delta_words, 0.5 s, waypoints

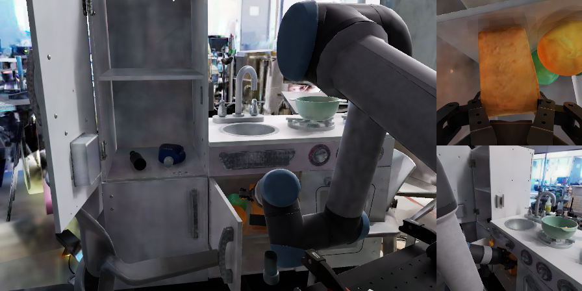R 118 406 945, -2 46 89, -100 -8 1, 49. Camera 494, 0 26 96, 100 0 0

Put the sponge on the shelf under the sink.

R right 1 down 1 away 9 tipaway 0 open 36
